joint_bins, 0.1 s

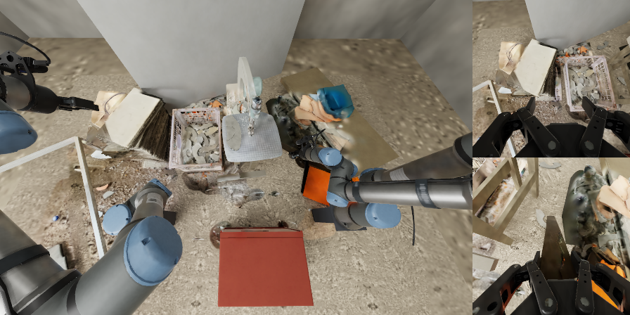R joints -25 -95 -150 -7 65 37, 376 -310 337, 50 8 -86, 37 -92 12, 61. L joints -44 -53 -110 -84 70 40, 374 614 733, 51 3 -86, 1 -100 -2, 87. Camera -4 80 1154, 39 -2 -92, -2 -100 1

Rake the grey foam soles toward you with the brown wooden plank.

129 130 127 129 126 127 62 128 128 128 128 128 128 255
